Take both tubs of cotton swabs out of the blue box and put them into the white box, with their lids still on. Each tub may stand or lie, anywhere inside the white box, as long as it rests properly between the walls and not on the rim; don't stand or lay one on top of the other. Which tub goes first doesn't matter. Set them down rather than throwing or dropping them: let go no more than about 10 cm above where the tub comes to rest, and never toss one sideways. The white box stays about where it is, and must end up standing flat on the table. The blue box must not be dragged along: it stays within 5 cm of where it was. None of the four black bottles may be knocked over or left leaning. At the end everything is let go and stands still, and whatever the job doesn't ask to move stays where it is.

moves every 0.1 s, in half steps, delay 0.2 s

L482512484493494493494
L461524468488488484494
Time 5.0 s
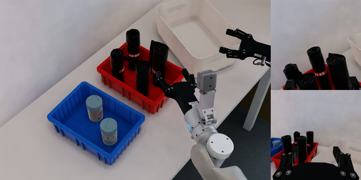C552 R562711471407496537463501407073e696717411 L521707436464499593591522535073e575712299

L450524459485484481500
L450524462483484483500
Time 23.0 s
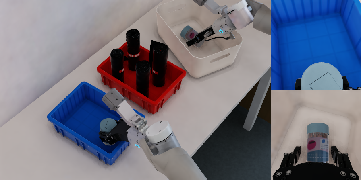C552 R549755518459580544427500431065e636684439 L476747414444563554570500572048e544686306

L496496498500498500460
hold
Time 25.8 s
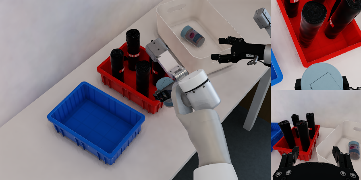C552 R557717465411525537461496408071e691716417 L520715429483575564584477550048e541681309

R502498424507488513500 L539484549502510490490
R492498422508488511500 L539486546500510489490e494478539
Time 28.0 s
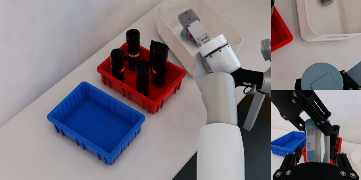C552 R549716443404505527473500404044e692718412 L547708444508576565585461535048e539673323

R499498496501500501460 L503504500
R499498496500500500460 L503502500
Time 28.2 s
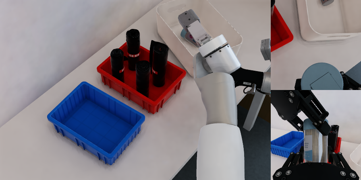C552 R549716443404505527473500404044e692718412 L547708444508576565585461535048e539673323

R499498496
hold
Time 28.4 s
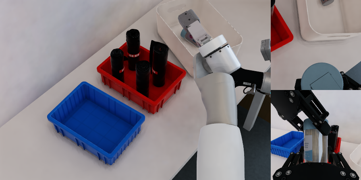C552 R549716443404505527473500404044e692718412 L547708444508576565585461535048e539673323

hold
hold
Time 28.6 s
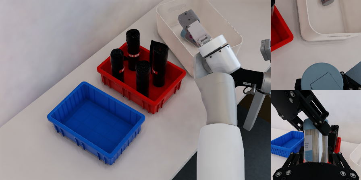C552 R549716443404506527473500404044e692718412 L547708444508576565585461535048e539673323

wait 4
L503502500499502499519
L503502500499502499519
L503500500500500500517
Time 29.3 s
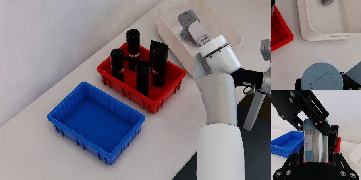C552 R549716443404506527473500404044e692718412 L547708444508576565585461535049e539673323

R503502509 L499500501500500500505
R503502509
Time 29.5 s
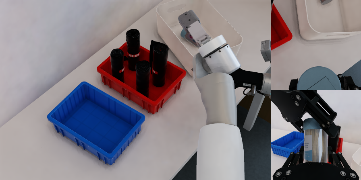C552 R549715441404505526474500403044e691718412 L548708444508576565585461535065e539673323

R501502507
R503502506
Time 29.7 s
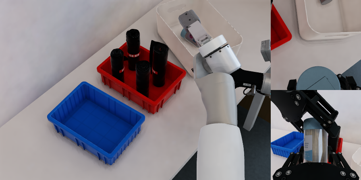C552 R549715442404505526474500404044e691718412 L548708444509576564585461535066e539673323

R501502504 L502488476
L501476452
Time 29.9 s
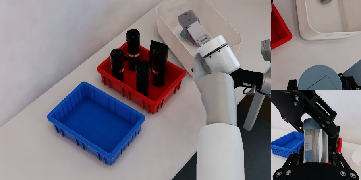C552 R549715442404505526473500404044e692718412 L548708444509576564585461535066e539673322

R505506528499500496490 L493470440505498511500
R510510554496502493490 L487474440511498520500
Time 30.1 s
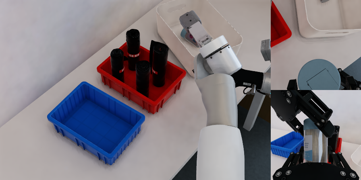C552 R549715442404505527473500404044e692718412 L548706440509576564585461534066e538672319

R511512572493506484490 L484480440514500523500
R508512569489506474490 L477482439512498524500
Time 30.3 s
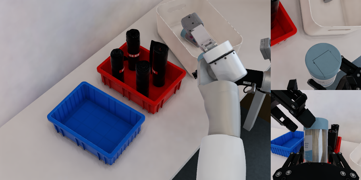C552 R550717447404508527473499404044e692717414 L547703434503574567588466534066e537672312

R508504569488508473490 L488492462507498513500
R506498569489508474490 L500498486
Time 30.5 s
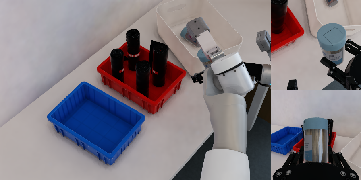C552 R551720454406520529470498405044e690716417 L544701428496571571590473533066e537672305

R504502571489508474490
R503502572488510476490
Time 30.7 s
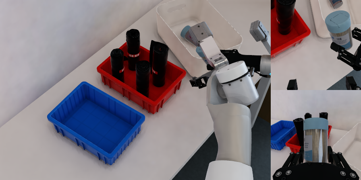C552 R552721461410530530467496406044e687716420 L544701427495570571591473533066e537671302

R500502572486510474490
R496502571486508474490
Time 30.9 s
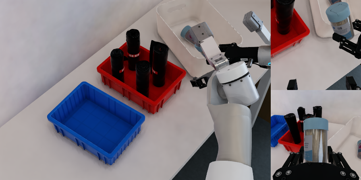C552 R553722468414541532464496407044e683715423 L544701427495570571591473533066e537671302

R493500573489508474490
R491502572488508473490
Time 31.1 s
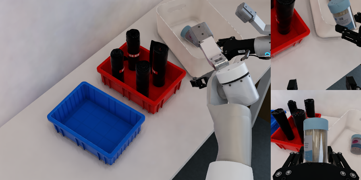C552 R553724475420551531461495408044e677713427 L544701427495570571591473533066e537671302

R489512563486508474490
R489520561486510474490
